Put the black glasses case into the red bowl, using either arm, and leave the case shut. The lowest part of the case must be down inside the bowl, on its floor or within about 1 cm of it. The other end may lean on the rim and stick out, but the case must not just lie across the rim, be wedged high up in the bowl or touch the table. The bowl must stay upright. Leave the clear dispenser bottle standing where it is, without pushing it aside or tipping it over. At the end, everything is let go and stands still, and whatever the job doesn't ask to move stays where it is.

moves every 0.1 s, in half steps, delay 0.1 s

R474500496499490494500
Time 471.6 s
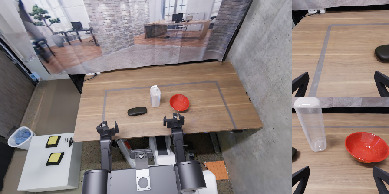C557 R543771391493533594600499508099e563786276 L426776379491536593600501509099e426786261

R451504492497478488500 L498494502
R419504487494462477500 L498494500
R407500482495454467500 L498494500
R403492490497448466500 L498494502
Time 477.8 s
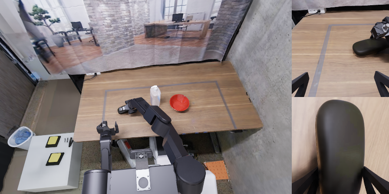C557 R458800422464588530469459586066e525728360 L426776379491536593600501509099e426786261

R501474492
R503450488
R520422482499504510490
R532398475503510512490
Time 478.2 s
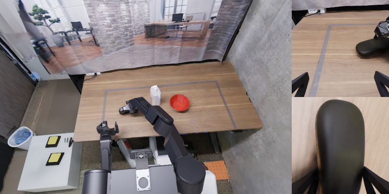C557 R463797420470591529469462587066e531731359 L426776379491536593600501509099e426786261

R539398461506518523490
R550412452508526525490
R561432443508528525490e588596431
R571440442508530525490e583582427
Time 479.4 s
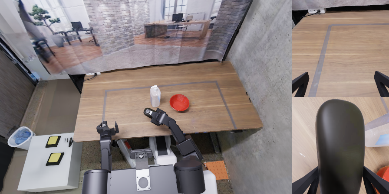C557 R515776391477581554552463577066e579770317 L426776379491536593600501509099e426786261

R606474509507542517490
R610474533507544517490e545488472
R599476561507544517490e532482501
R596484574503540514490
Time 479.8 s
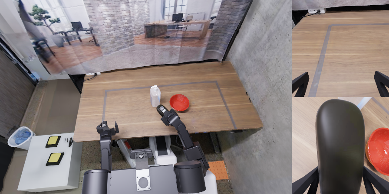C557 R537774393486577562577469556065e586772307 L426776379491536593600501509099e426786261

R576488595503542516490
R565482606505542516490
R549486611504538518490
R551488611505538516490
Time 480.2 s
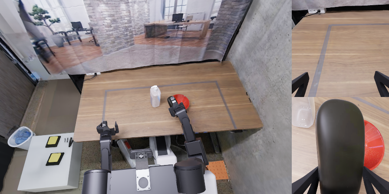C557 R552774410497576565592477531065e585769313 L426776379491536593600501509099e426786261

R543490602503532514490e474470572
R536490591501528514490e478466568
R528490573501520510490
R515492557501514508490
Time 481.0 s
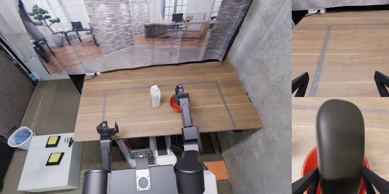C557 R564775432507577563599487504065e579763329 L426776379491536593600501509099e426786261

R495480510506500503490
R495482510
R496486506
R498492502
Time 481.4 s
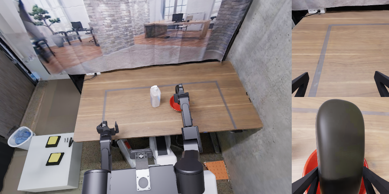C557 R564774433507576564599487504065e578762329 L426776379491536593600501509099e426786261

R498496500
R498496502
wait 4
R500524500
R500548502498500500490
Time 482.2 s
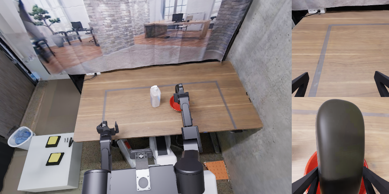C557 R564773434506575566599488504065e578762330 L426776379491536593600501509099e426786261

R500580496490502499490
R503600492488502499490
R501598488488500499490
R501588484488500499490
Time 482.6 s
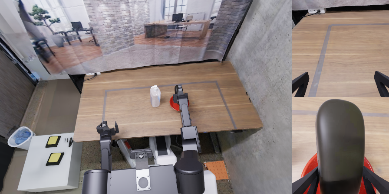C557 R563781436506574567599489503065e577763329 L426776379491536593600501509099e426786261

R499564488490500497490
R499550488492500497490
R497536490
R499528488494500499490
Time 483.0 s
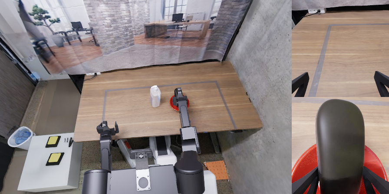C557 R564789436507576565599488503065e576764328 L426776379491536593600501509099e426786261

R499524488
R499522490
R499524488
R499522490
R499520490
R498512496
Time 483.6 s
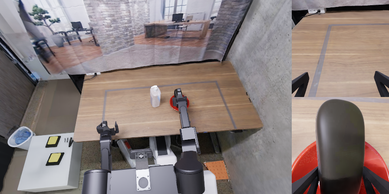C557 R564791435507577564599488503065e576765328 L426776379491536593600501509099e426786261

R500504498
hold
hold
R500500500500498500517
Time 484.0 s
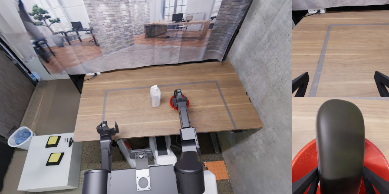C557 R563792434507577563599488504065e576765328 L426776379491536593600501509099e426786261

R500500500500498500517
R502500500500500498515
hold
hold
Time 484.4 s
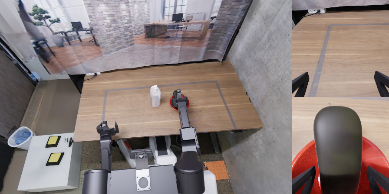C557 R563792434507577563599488504080e576765327 L426776379491536593600501509099e426786261

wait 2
R501474492508498499500
R499446484514496497500
R499416470522492496519
R501396464527492492519
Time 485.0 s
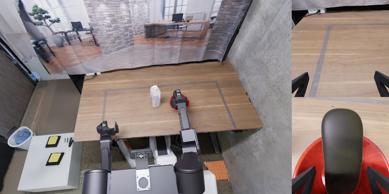C557 R562787432506574567599487506084e577767325 L426776379491536593600501509099e426786261

R503404462525494494511
R499422466520494496500
R504456480512498497500
R507480493
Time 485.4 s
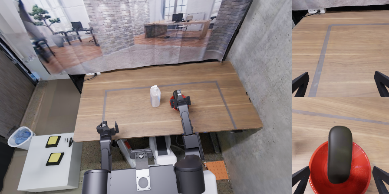C557 R561772425505564577598482509098e581769318 L426776379491536593600501509099e426786261

R508492499
R508496499
R510498499
R508500499
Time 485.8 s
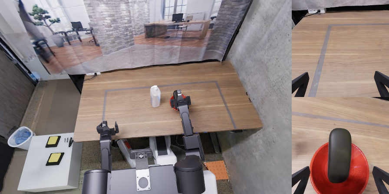C557 R561771425505563578598482509098e581769318 L426776379491536593600501509099e426786261

R506500499
hold
hold
hold
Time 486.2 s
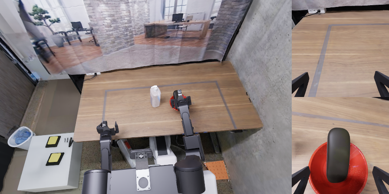C557 R562771425505563578598481508098e582769318 L426776379491536593600501509099e426786261

hold
hold
hold
hold
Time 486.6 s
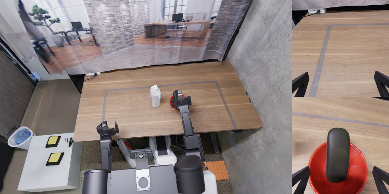C557 R562771425506563578598481508098e582769318 L426776379491536593600501509099e426786261

hold
hold
hold
hold
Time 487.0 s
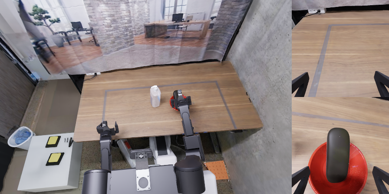C557 R562771425506563578598481508098e582769318 L426776379491536593600501509099e426786261

hold
hold
hold
hold
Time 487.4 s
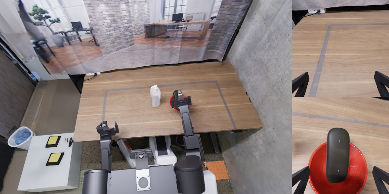C557 R562771425506563578598481508098e582769318 L426776379491536593600501509099e426786261

done
